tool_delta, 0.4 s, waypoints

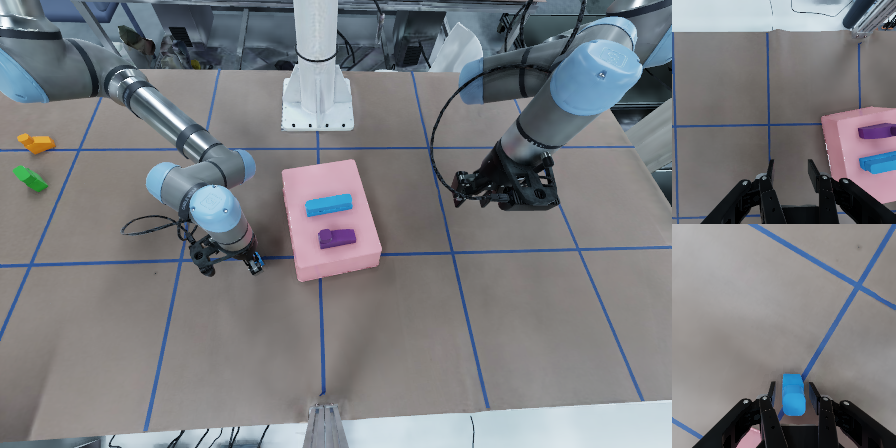R -194 751 234, 0 100 0, -55 1 84, 54. L 315 516 299, -1 100 0, -100 -1 -4, 54. Camera 789, 4 91 42, 100 -5 0

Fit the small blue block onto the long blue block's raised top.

R499500501500500500496 L500500500500500500501
